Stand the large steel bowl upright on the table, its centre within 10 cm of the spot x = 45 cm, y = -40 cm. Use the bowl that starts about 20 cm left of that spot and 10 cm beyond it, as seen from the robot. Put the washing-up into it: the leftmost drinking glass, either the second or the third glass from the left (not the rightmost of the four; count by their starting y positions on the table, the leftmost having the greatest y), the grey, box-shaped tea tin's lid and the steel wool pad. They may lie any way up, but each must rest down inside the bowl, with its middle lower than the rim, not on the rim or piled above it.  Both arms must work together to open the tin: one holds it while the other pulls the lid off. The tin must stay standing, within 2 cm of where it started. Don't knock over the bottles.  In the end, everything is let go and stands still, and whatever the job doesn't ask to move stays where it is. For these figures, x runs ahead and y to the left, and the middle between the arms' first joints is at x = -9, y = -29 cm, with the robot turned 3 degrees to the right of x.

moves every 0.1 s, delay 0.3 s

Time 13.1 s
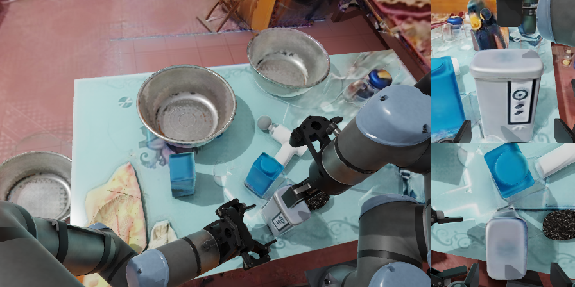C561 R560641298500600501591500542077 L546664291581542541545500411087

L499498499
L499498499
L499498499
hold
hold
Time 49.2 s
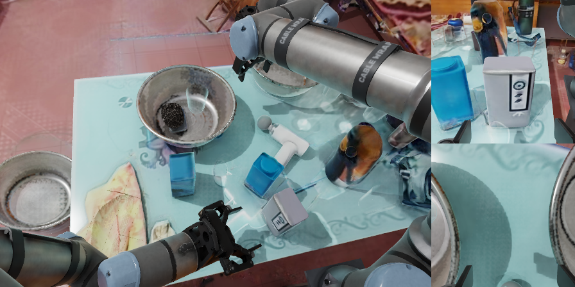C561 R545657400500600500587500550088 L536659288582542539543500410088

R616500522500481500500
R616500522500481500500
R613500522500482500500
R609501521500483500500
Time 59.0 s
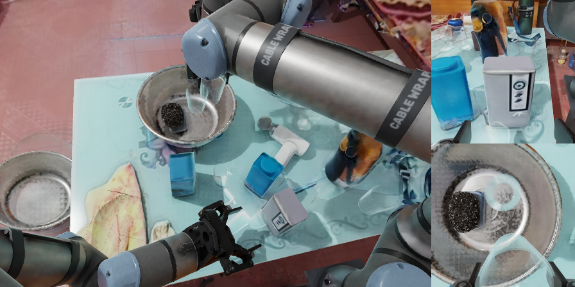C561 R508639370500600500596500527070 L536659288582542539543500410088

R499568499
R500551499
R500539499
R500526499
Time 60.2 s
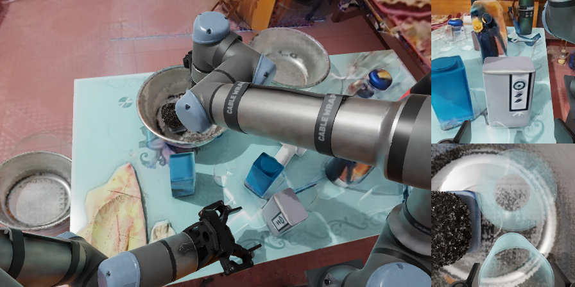C561 R505672370500600501597500525081 L536659288582542539543500410088

R500502500
R500502500
R500502500
hold
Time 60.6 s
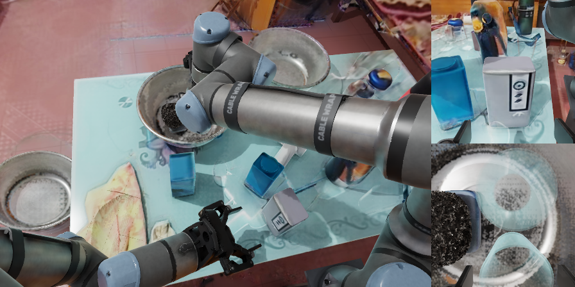C561 R505672370500600500597500525088 L536659288582542539543500410088

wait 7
R500492500
R500484500
R500467500
R500451500
R500436500
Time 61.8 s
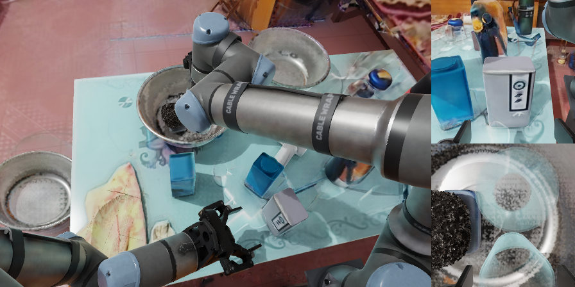C561 R505673370500600500597500525088 L536659288582542539543500410088

R500426500
R500426500
R501430499
R501442499
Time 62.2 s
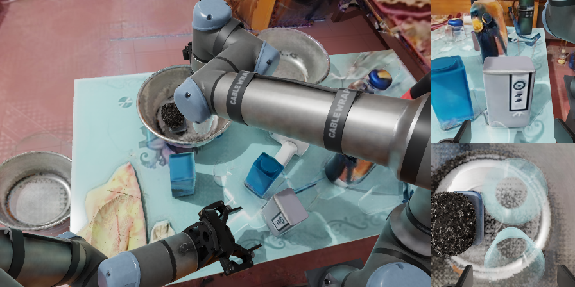C561 R505663370500600499597500525088 L536659288582542539543500410088

R501453499
R501468499
R501480500
R500488500
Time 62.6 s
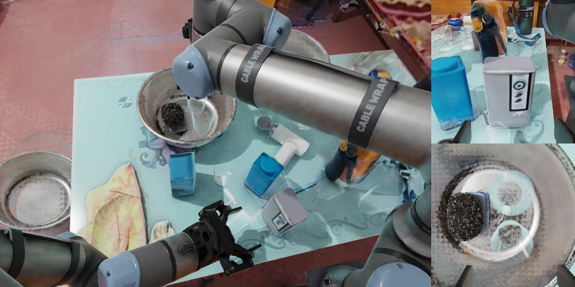C561 R505647370500600499597500525088 L536659288582542539543500410088

R500493500
R500496500
R500497500
R501498499
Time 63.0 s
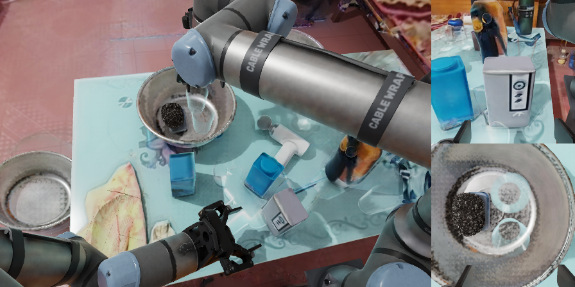C561 R505641370500600499597500525088 L536659288582542539543500410088

R501498499
R501498499
R501498499
hold
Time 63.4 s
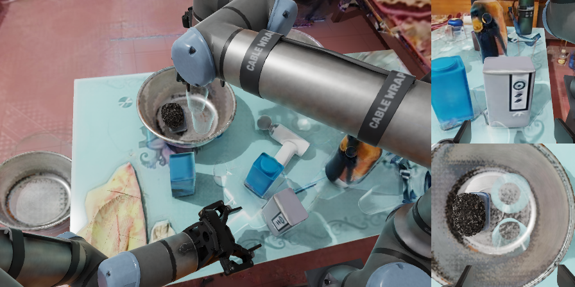C561 R505641370500600499597500525088 L536659288582542539543500410088

hold
hold
hold
hold
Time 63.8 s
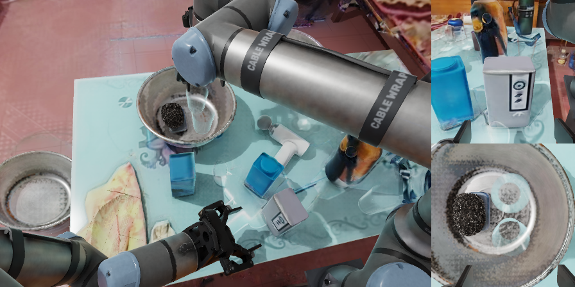C561 R505641370500600500597500525088 L536659288582542539543500410088

hold
hold
hold
hold
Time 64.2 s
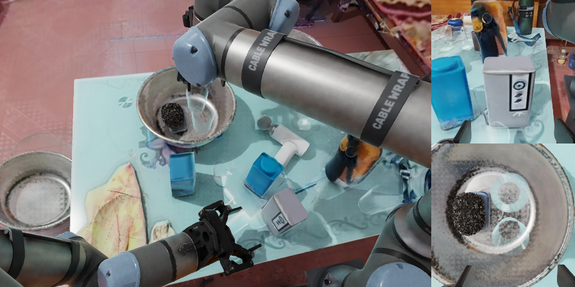C561 R505640370500600500597500525088 L536659288582542539543500410088

done
